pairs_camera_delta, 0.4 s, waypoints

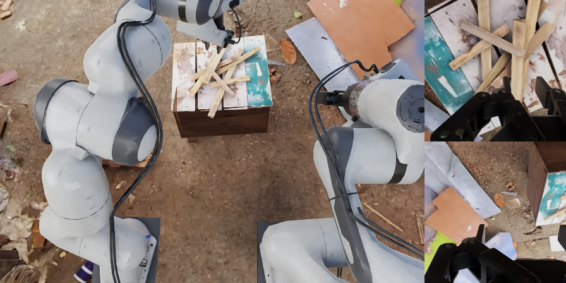R 317 -108 839, 3 -18 98, -100 -5 2, 88. L 3 -297 1083, 7 40 91, -90 -36 23, 36. Camera 1402, -1 -32 -95

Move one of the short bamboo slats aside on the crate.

R: position x=+0 y=+0 z=+0 grip=-1 | L: position x=+1 y=+10 z=+1 rotation rx=+1.2 ry=-3.0 rz=-6.2 grip=-1
